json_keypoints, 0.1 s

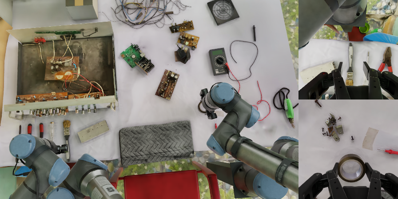R 350 -230 37, 0 0 -100, -98 -21 0, 61. L 195 440 131, -7 -1 -100, -8 100 0, 48. Camera 171 52 1222, 20 -2 -98, -8 -100 0
{"right": {"points": [350.0, -229.1, 156.6, 389.5, -221.0, 36.4, 309.9, -238.0, 36.7]}, "left": {"points": [203.6, 440.5, 250.9, 192.2, 473.7, 131.1, 197.7, 405.6, 131.2]}}

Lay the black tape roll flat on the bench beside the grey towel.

{"right": {"points": [328.8, -208.1, 152.2, 347.6, -201.6, 32.2, 309.5, -215.6, 32.3]}, "left": {"points": [203.5, 440.5, 250.8, 192.0, 473.5, 131.1, 197.6, 405.6, 131.2]}}
